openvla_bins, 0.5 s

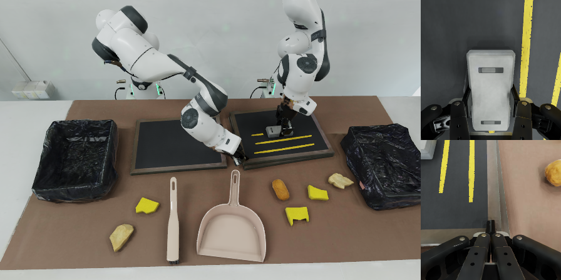R 143 75 995, 62 41 67, 12 79 -60, 0. L 310 -43 1084, -4 61 79, 12 79 -61, 49. Camera 889, 0 -60 -80

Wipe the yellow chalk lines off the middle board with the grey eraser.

128 128 128 128 128 128 0 72 134 123 128 132 125 24
